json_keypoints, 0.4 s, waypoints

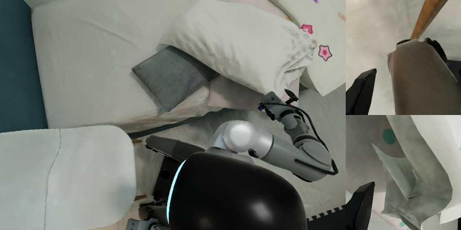R -222 -399 642, 13 -84 -53, -45 -53 72, 78. L 177 222 371, 54 0 -84, 6 -100 4, 78. Camera 105 -31 1261, 8 -29 -95, -96 -27 0
{"right": {"points": [-237.2, -298.6, 706.3, -199.5, -373.1, 607.1, -243.8, -424.8, 677.6]}, "left": {"points": [111.6, 221.7, 471.8, 179.9, 173.0, 373.0, 173.8, 270.7, 369.1]}}

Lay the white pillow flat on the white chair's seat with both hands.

{"right": {"points": [-237.4, -299.4, 704.7, -208.7, -384.8, 620.6, -234.2, -414.6, 661.0]}}
